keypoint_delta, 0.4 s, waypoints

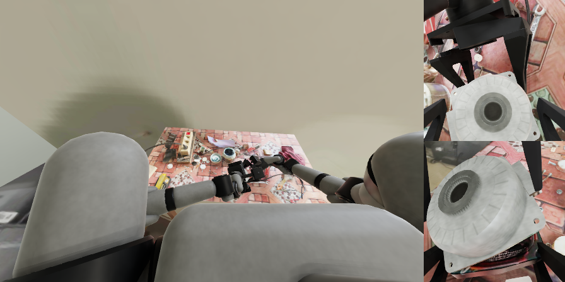R 164 607 334, -85 42 -33, -37 0 93, 74. L 150 558 308, 48 70 52, 25 46 -85, 89. Base. Camera 633, 0 72 70, 100 0 0

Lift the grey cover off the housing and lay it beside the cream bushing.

R499501498493500517507500482 L500501501490481534509519465 B500500500
